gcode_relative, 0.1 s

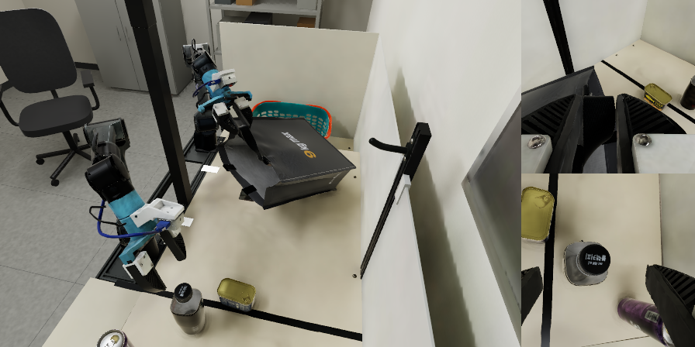R 192 -436 217, 51 -28 -81, 2 -94 34, 91. L 252 -46 347, 64 -65 -40, -71 -70 0, 26. Camera 464 -750 825, -16 73 -67, 98 22 0

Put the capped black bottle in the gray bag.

T1 G91 G1 X0.9 Y-1.0 Z-2.2 A0.2 B0.4 C0.7 S91.8
T2 G91 G1 X0.0 Y0.0 Z0.0 A0.0 B0.0 C0.0 S0.0
